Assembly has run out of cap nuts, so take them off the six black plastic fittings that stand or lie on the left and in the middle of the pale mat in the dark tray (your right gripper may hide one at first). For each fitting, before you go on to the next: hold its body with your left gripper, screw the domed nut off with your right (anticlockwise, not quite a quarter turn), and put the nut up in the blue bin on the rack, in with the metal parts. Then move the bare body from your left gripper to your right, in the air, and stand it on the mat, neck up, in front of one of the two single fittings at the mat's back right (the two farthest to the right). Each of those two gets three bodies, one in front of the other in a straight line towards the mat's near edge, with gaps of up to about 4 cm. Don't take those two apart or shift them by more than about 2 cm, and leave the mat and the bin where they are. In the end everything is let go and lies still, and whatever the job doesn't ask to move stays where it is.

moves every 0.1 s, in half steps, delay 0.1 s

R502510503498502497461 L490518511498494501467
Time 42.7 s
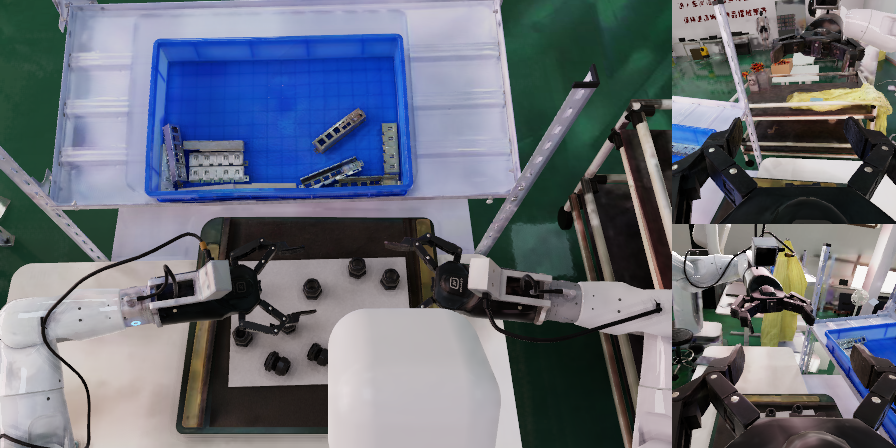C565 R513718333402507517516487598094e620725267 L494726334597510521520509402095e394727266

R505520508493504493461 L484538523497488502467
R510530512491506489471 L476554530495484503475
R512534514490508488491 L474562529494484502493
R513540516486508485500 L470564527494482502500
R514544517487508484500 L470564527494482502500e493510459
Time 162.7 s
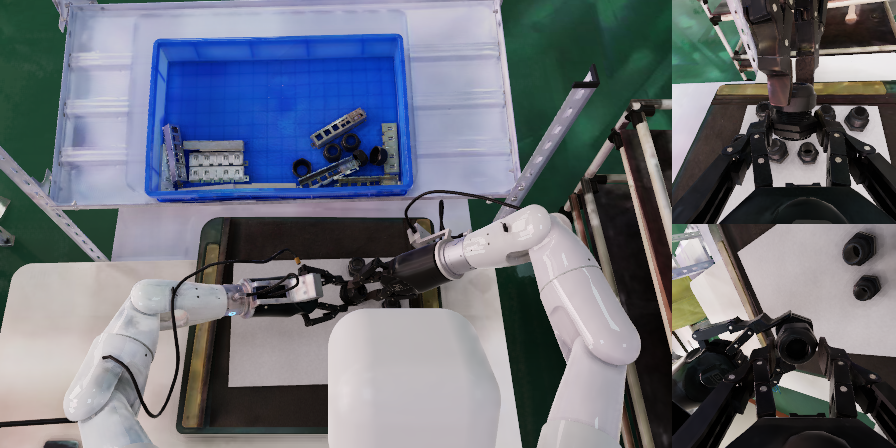C565 R512801353437577500575562476040e593708304 L510806353584550522517515403041e413732287

R500500500567422499490
R502500499565422498490
R502500499565422498490
R500500500565422498490
R502500499535458499490
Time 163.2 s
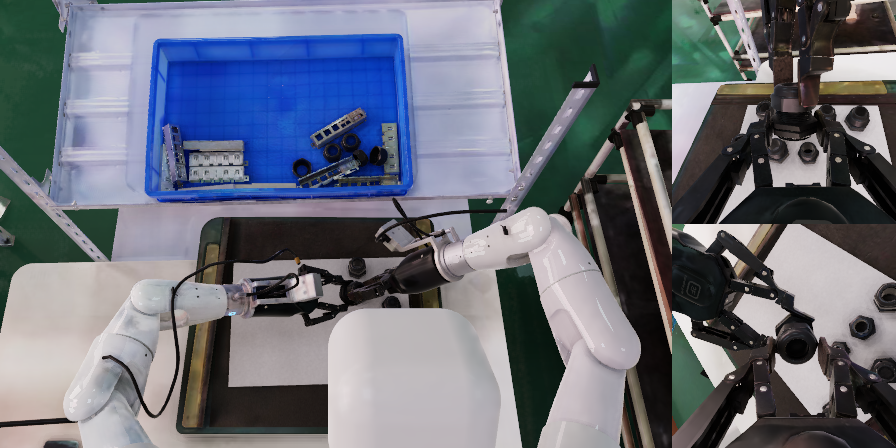C565 R512801354437578502557544569040e593710303 L509806353584550522517515403041e413732287

R503498498507492500490 L503496498
R508492497 L503496498
R513486498
R510488501
R506494501 L497502502
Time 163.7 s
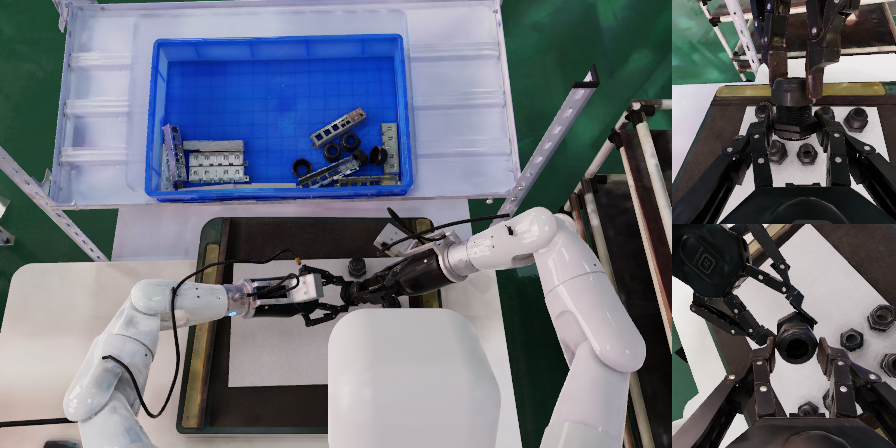C565 R513799353437578502549537579040e595710302 L510805353584550522516515402041e413732287

L497502502
L497502502
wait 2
R514482503
R528466503
R528450517504504499490
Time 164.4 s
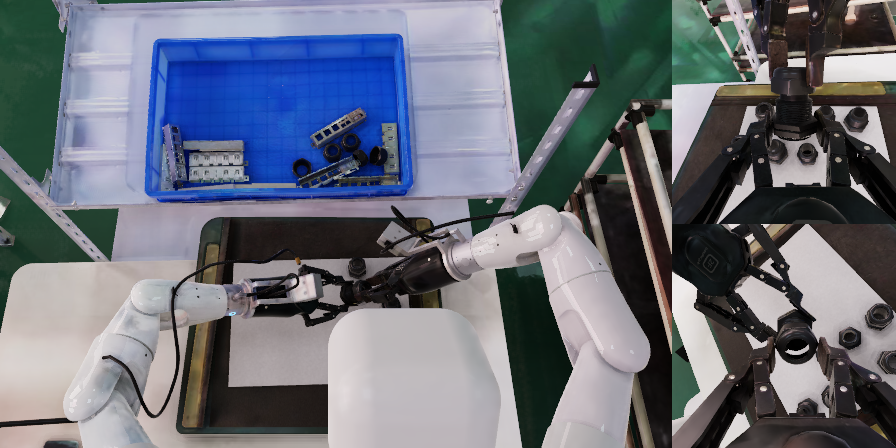C565 R515797353437578503549537579040e596708302 L510805353584550522516515402041e413732287

R521444529507506500490
R512444540513506501490
R508446545513508501490
R505446547513508501490
R504446550513508501490
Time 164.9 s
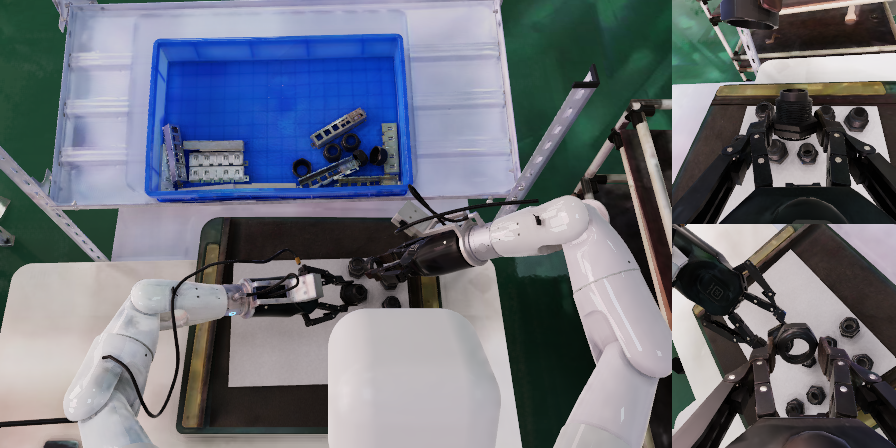C565 R520783362437577513554531578040e602702300 L510805353584550522516515403041e413732287

R505446547514508500490
R506446546514508500490
R507446548514508500490
R506446549513508501490 L500500500499498498490
R500448550513508501490
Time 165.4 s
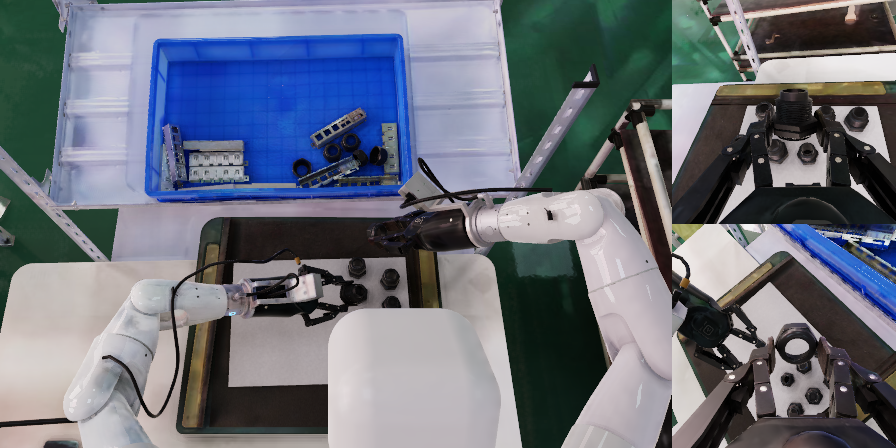C565 R521769374438574526560522577040e605696299 L510806353584550522517515403041e413732287

R495452554513510501490 L500500500499496496490
R484462556514508500490 L501498502499496496490
R476470559514508500490
R465482556512506500490 L500500500499498496490
R460488555509504499490
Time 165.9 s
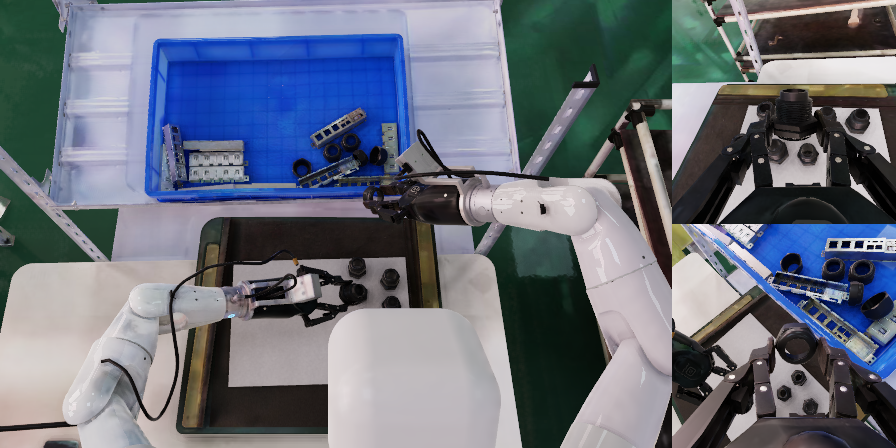C565 R518759389440570540566514574040e603693300 L509805354584548524519514403041e413733286

R454496554507504500490 L502502496498496497490
R454498554508506502490 L504498499
R453502552510506501490 L497500502499496496490
R453504552509504499490 L496500505499496496490
R453504552507504500490
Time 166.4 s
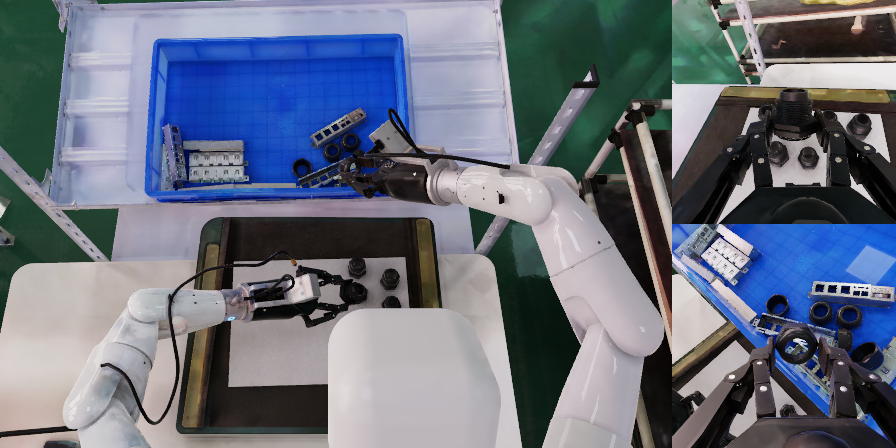C565 R507757403442566548570509571040e592694306 L509805354585546525522513403041e413735285

R453506552507506500490 L500500500499498496490
R452514551509506499490 L500498500501496494490
R451520549510506501490
R456534543510506501490 L497502502501496497490
R460546538507504500490 L496500505499496496490
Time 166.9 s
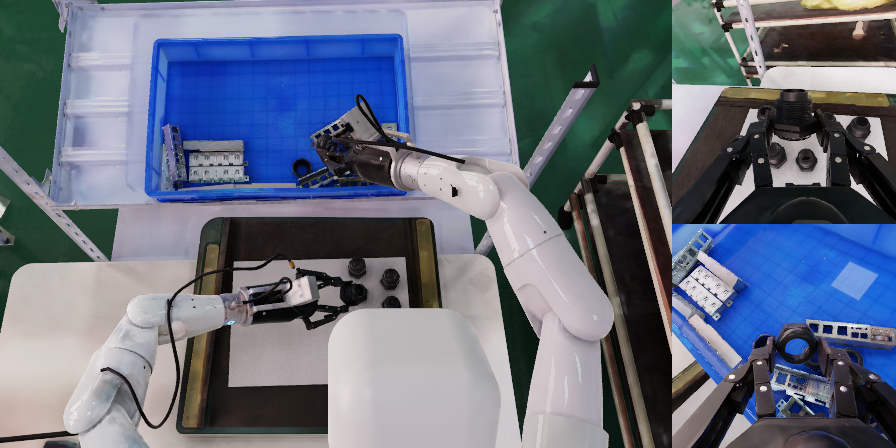C565 R496760417445561557574503567040e579697311 L510805353586544527524512404041e412736283

R466548529506504498490 L497500502499496496490
R468542524506506501490
R482534512 L503498501499496496490
R494528502 L496500505499494496490
R500512500500500500516
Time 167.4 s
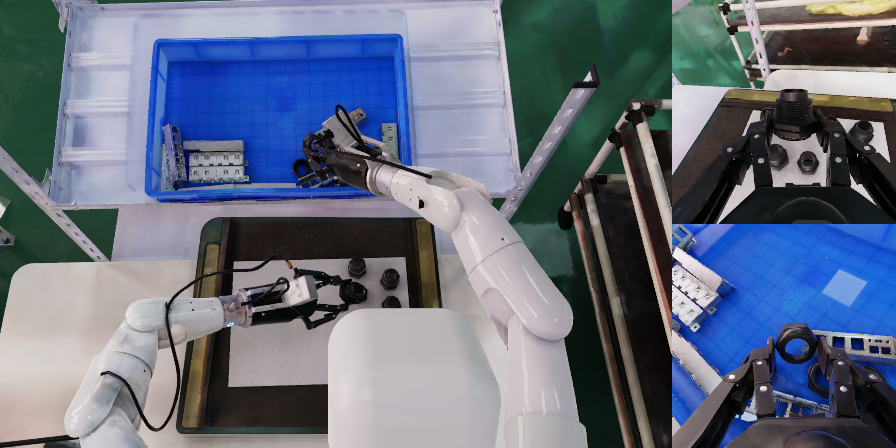C565 R490770423448559562576500565040e570704312 L510805354586542529527511404041e413737282

R496502498500498500516 L498500501499496496490
R507484488498498501513 L499498503499496496490
R516470477495496503500
R534458471496496501500 L501500502499496496490
R538458463494496502500 L501498502499496496490
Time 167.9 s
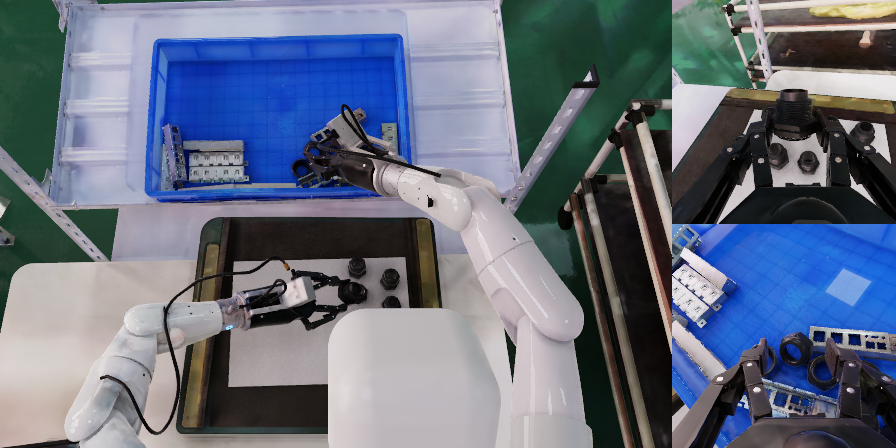C565 R492766420446559560575502566054e575703311 L509805354586540531529511405041e412739280

R541470457496494501500 L500502500499496496490
R548482452495494503500
R547492448492494503500 L498500501498496497490
R548498449492496503500
R546500446494496502500 L498500501499496496490
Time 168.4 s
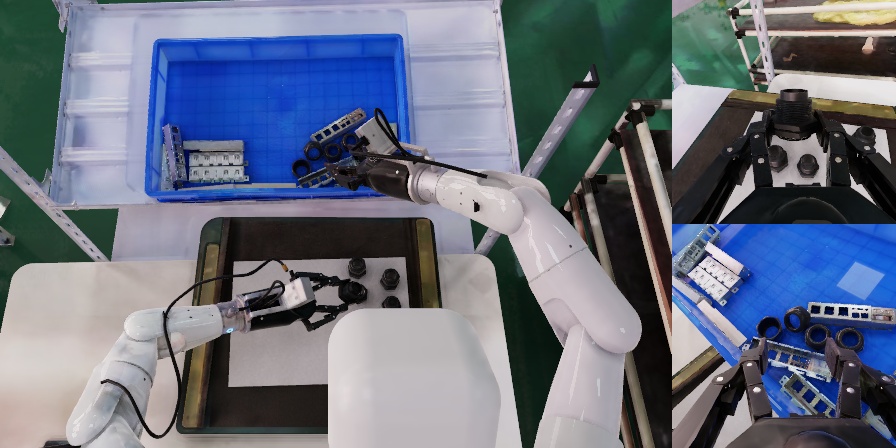C565 R503760409442561554572507569054e591699306 L509805354587538532531509405041e413740279

R547502448495496503500 L497500502499496496490
R548504445492496503500 L499502498499496496490
R548504445492496503500
R543506445495494503500 L502500499498496497490
R539512443492494503500
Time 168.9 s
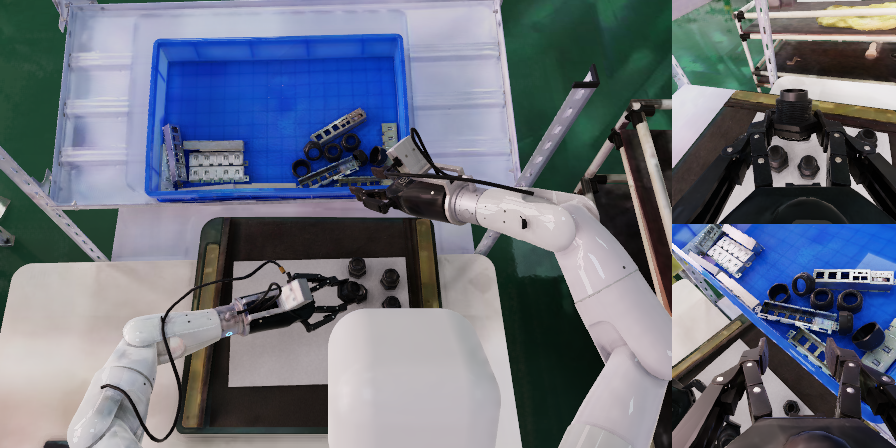C565 R515760395438562549569512572054e604700298 L509805354587536535534508406041e413742277

R532522439491494504500 L498500501499496496490
R522526438491492504500 L497502502499496496490
R513540439489492505500
R503542443491494504500 L503498498499498496490
R497548445491494504500 L502496499499496496490
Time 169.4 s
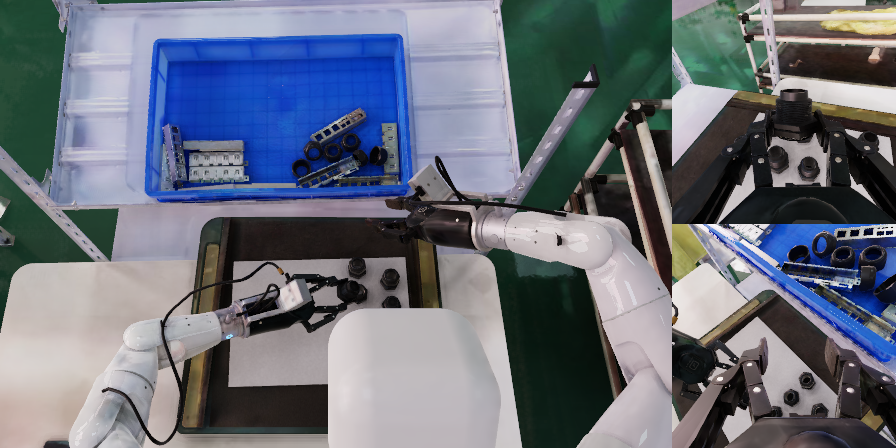C565 R521766380433563540563520575054e612703291 L508805355587534537536507407041e413743276

R492548448491492504500 L501502497
R492550448489492505500 L497502502498496497490
R492550448489494505500 L496500505499496496490
R492550448489494505500 L502498499499496496490
R491548446492492505500 L502500499499496496490
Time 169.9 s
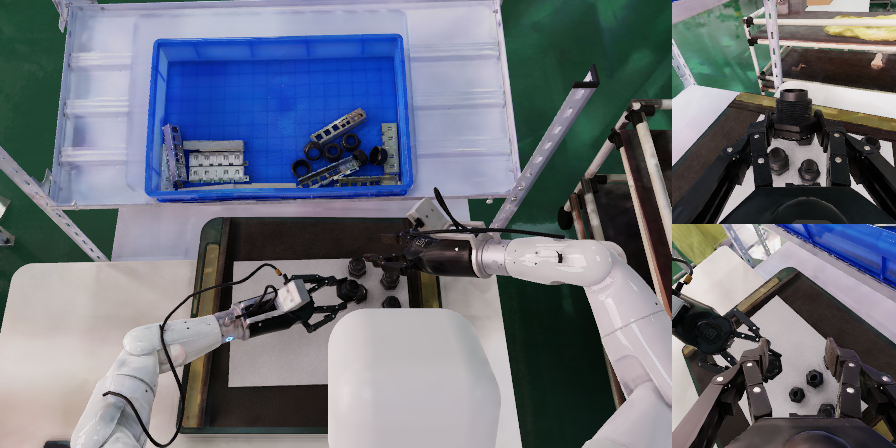C565 R519779367429564530558528577054e614710287 L509805355587532538539506408041e414744275

R487550451492494505500
R487550454491494504500
R490530473494496502500
R481526486
R476530492498498501500
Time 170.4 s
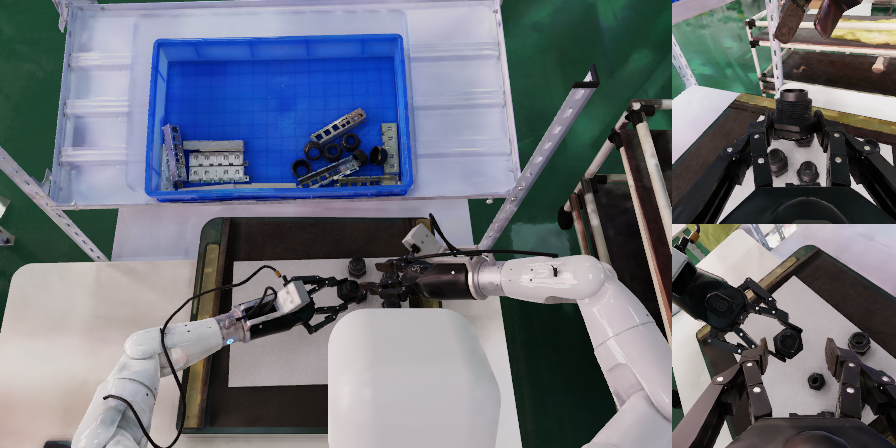C565 R517789358426563523554534577054e613716285 L509805355586531539540505408041e414745274

R475534488
R483524492
R486520497
R486516497
R487516499
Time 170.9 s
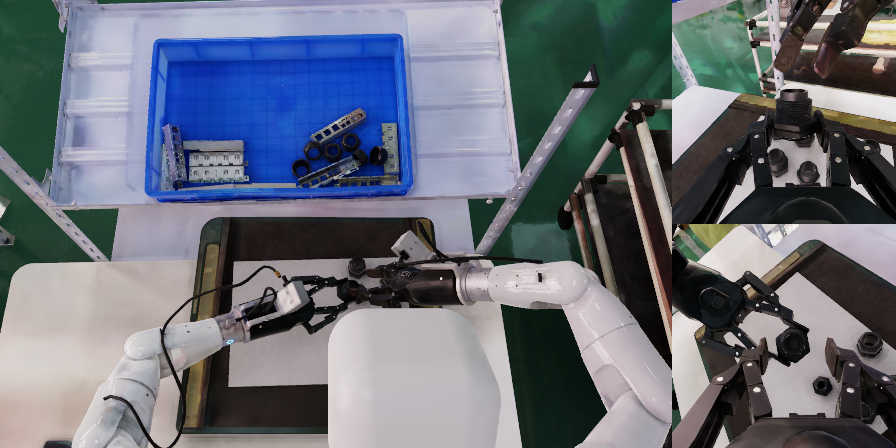C565 R512795357426563522553535577054e611719286 L508805355586531540540505409041e414745274

R489514498
R487514499
R488514500
R490514499
R494508499
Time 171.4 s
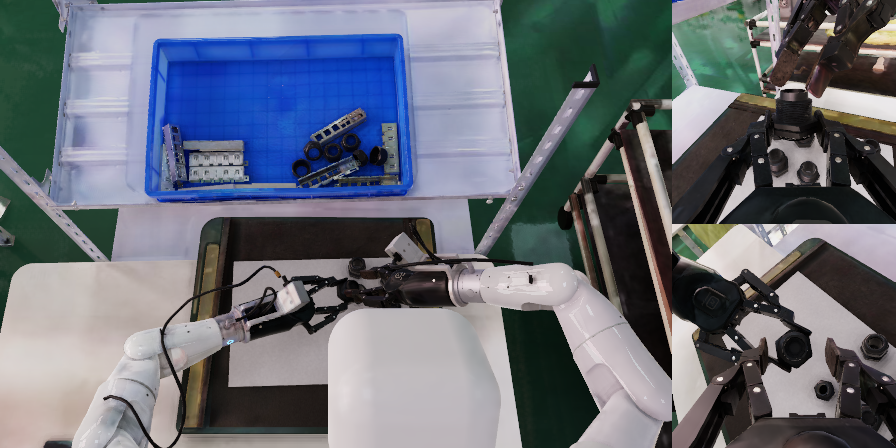C565 R509798357425563522553535577054e609721287 L508805355586531540540505409041e414745274

R498504497
hold
R499502498
R499504498
R499504498
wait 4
R499504498498498501500
R496506498
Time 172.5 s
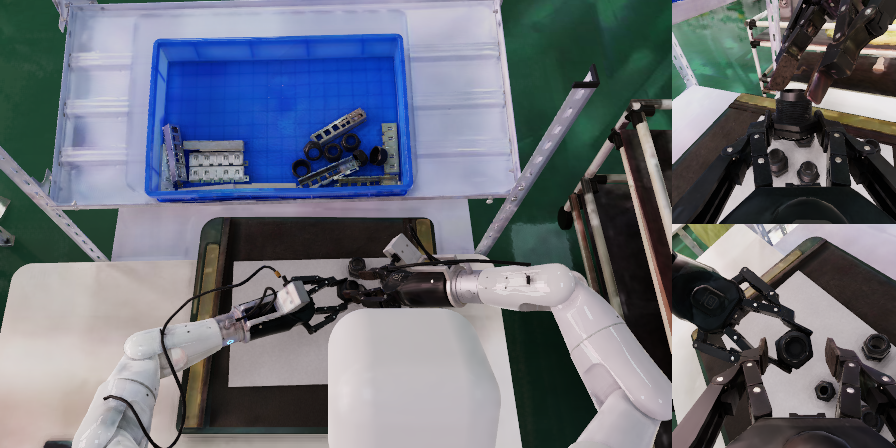C565 R509799357426563522552535578054e608722287 L508805355586531540540505409041e414745274

R493502497
R494500499
R498500501501500502460
R498498501501500502460
R498498501499500503460
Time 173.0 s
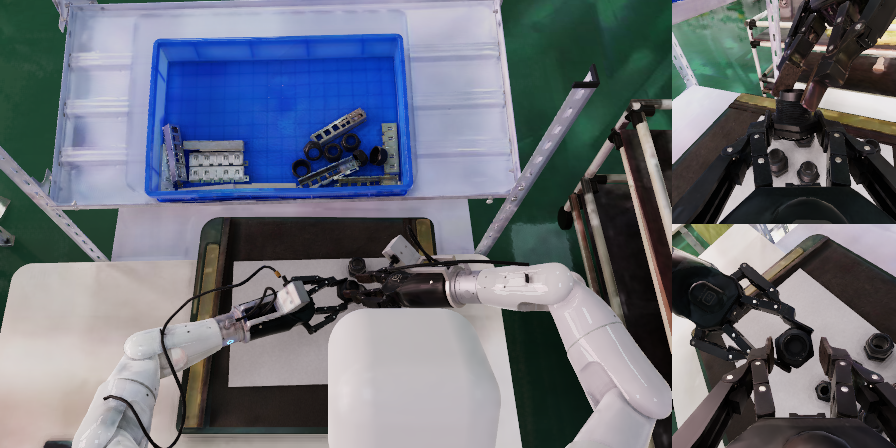C565 R508801356425563521552536578038e607723287 L508805355586531540540505409041e414745274

R499496503500500500467
R498496501500502500467
R498496501500500500467
L501500497500500500522
L499500498500500500522
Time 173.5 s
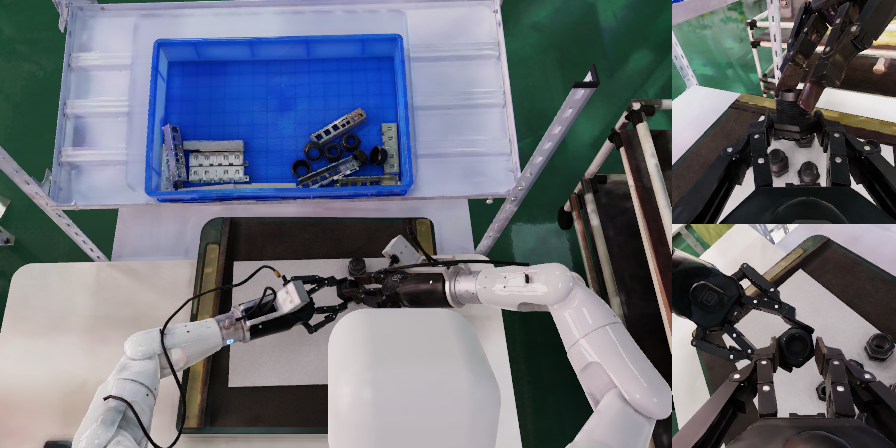C565 R508800356425563521552536578034e607723287 L508805355586531540540505409041e414745274

L488496493500500500519
L476492492498500501506
R503506493502496496490 L460484486
R506514487505492492490 L450480482
R509524477507488488490 L440486485500492500500
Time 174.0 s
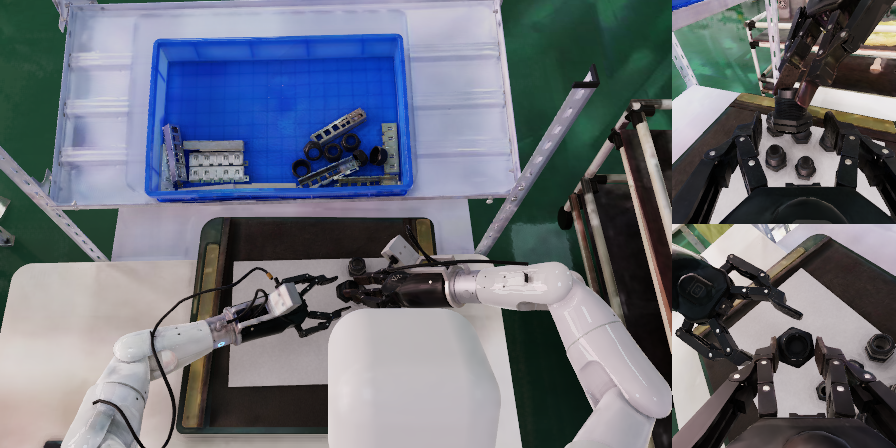C565 R508801356425563520551534579034e607722288 L504803352587531539540505408061e410743271

R512530471508484483490 L436492489500488500500
R514538462510478479490 L431510493500482500500
R515542461512476478490 L431516500500476500500
R516546456512476475490 L433522493498476501500
R514546455512474475490 L433522489498478501500
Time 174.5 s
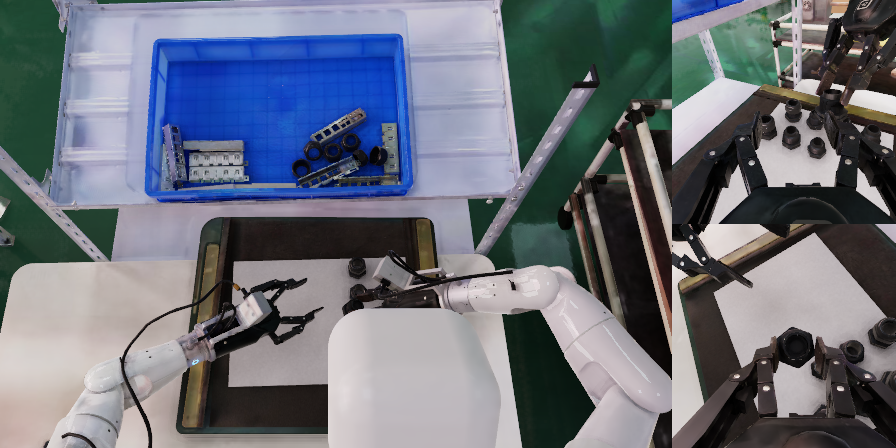C565 R511809347434574514540520589034e607720289 L489801351581529551552506415061e402742258

R514550460512476475490 L432520487496478501500
R514554462511478476490 L434520486496478501500
R511558469511482481490 L441518483497480502500
R508560480510488486490 L450520482497484502500
R505542485505492492490 L470514486498490501500
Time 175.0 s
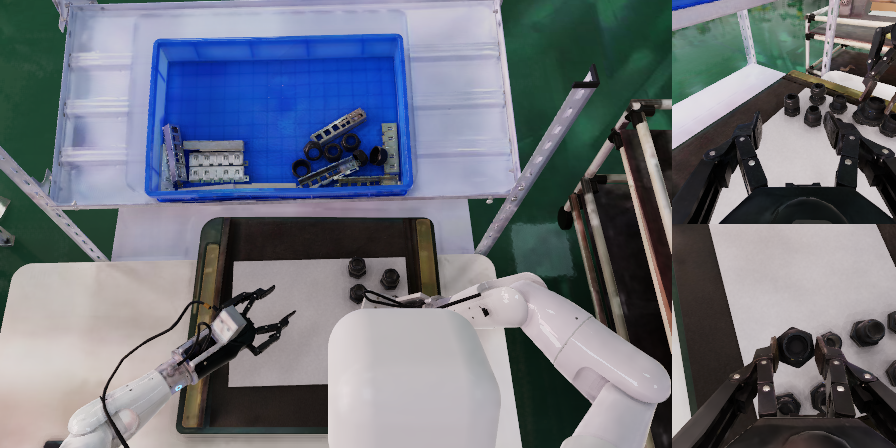C565 R514822338447584511526503597034e605719291 L474804349570530565567505426061e398741244

R502536492 L487508494
R503538501502500499490 L497502499
R503540493
R502530496502500499490 L497502502
R503526498 L497502502
